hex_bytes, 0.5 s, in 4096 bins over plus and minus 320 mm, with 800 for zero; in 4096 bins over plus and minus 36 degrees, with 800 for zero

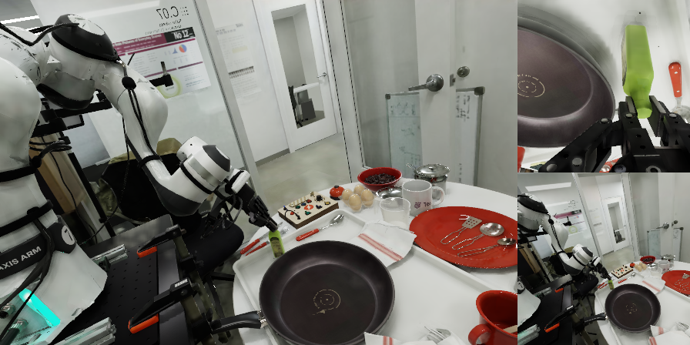R -71 414 652, 46 89 -3, 7 -1 100, 17. Camera 548, -10 34 93, 96 27 0

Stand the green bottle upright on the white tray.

7FF80280480B8097F06E4
